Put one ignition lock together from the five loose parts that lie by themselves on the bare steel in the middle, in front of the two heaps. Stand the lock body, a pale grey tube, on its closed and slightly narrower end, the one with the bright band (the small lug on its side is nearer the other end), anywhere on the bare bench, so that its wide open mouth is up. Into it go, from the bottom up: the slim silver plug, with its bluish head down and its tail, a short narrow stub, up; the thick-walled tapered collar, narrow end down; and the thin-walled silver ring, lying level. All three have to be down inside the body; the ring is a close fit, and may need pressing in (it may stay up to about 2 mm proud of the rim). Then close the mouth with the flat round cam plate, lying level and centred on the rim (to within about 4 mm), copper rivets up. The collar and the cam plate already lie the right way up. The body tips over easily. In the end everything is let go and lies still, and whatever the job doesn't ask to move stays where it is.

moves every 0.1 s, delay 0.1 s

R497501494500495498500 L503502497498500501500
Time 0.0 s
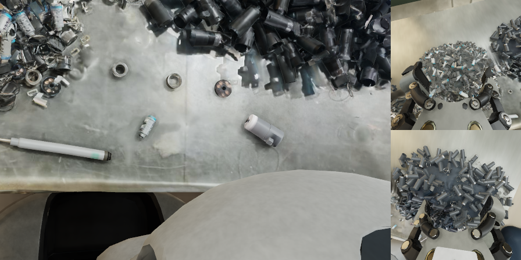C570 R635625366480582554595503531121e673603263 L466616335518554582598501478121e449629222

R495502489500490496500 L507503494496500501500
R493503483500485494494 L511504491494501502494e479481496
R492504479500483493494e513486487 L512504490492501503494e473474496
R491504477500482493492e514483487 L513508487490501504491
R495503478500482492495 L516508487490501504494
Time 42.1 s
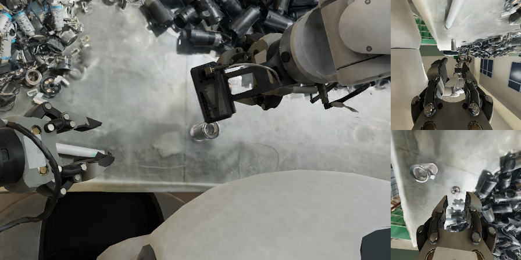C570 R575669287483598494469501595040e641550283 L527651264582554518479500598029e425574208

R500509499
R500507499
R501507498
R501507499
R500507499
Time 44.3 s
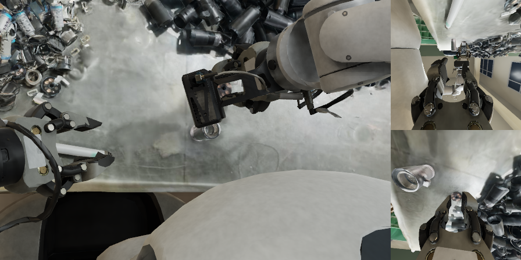C570 R575676286483598494470501595023e640554285 L527651264582554518479500598029e425574208

R500475498500498500490
R495466492500491500490
R491464487501485500490
R487471481501484500490
R486478478501485500490e496491496
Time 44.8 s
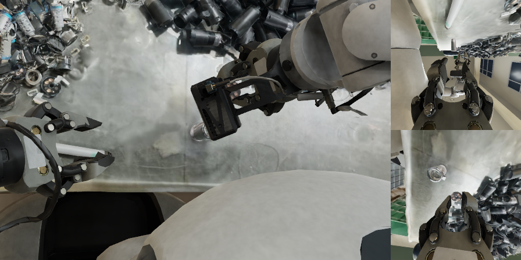C570 R572662282484598491455501589023e640548282 L527651264582554518479500598029e425574208

R488490478500488500490e495499501
R489497481500492501490
R492501484499494500490
R496501490499496499490
R497502491
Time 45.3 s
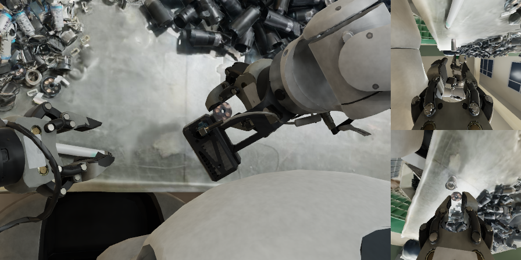C570 R567659274486598489443501582023e638546282 L527651264582554518479500598029e425574208

R497502491500498500490
R496502491500497500490
R497502491500497500490
R498501493
R498501493499498500490
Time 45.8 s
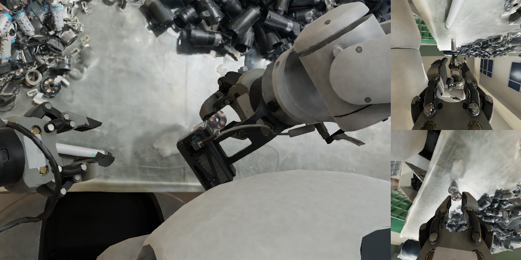C570 R566660272486598489441500581023e635546283 L527651264582554518479500598029e425574208

R497502493499498500490
R497502493500498499490
R498501495
R500501496
R501501497
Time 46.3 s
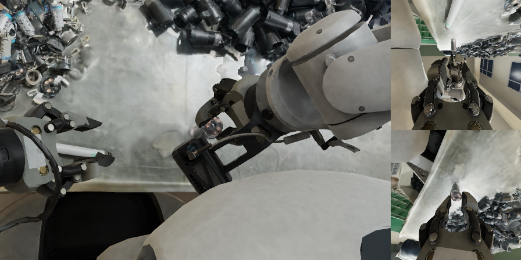C570 R565660270486598489440500580023e633547284 L527651264582554518479500598029e425574208

R501500498
R501500498
R501500498
R501500498
R501501498
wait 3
R500503498
R500506498
R501505499
R501502500
hold
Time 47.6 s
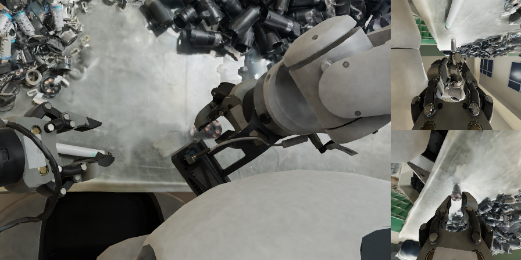C570 R565662269487599489439501579023e633547284 L527651264582554518479500598029e425574208

hold
hold
R500500500499500500516
R500500500499500500516
R499500501500500501513
hold
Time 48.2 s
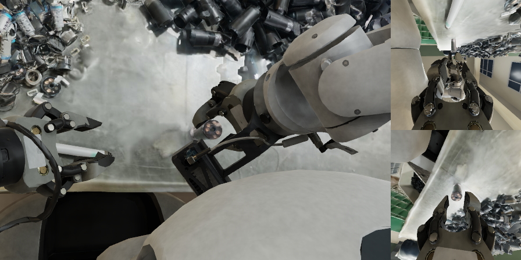C570 R565662269487598488439501579038e633547284 L527651264582554518479500598029e425574208

hold
hold
hold
R500495500
R500490500
R501480501
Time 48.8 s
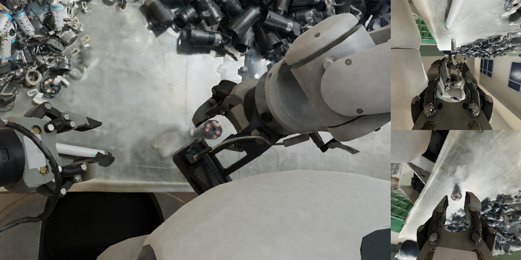C570 R565660269486598488439501579038e635546283 L527651264582554518479500598029e425574208

R502473502
R507469505
R513469507
R515473507
R514476507e526495483
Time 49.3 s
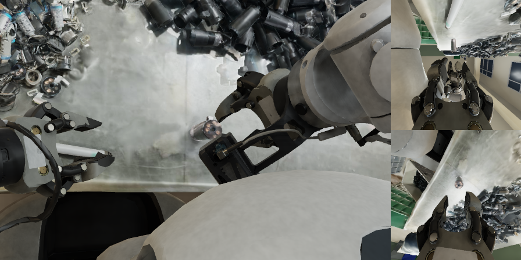C570 R570647270486598488439502579038e642540276 L527651264582554518479500598029e425574208

R512481505e522498486
R509483505
R507487504
R506490503
R504494501
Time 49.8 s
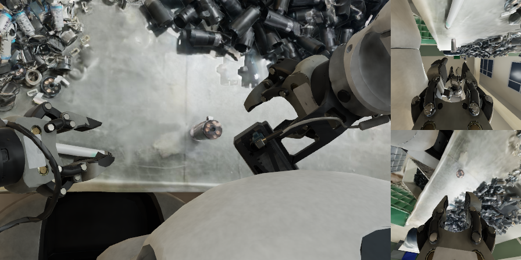C570 R574640272486598488439501579038e651538270 L527651264582554518479500598029e425574208

R502497501
hold
hold
hold
hold
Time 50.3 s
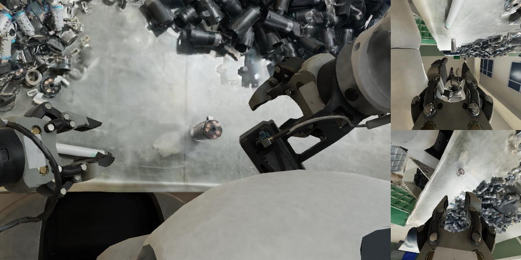C570 R575639272486598488439501579038e652537269 L527651264582554518479500598029e425574208

hold
hold
hold
hold
hold
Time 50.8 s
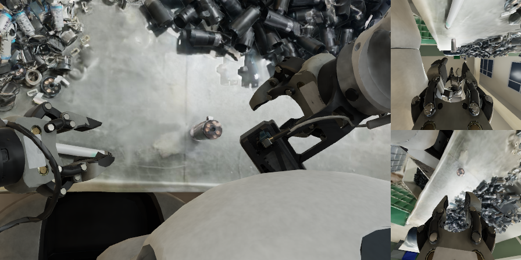C570 R575639272486598488439501579038e652537269 L527651264582554518479500598029e425574208

hold
hold
hold
hold
hold
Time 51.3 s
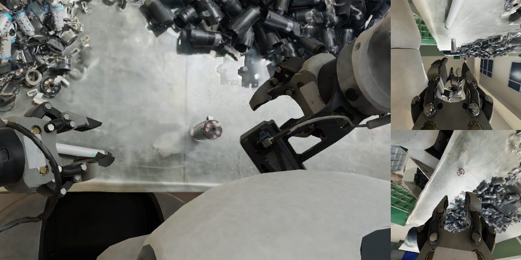C570 R575639272486598488439501579038e652537269 L527651264582554518479500598029e425574208

done
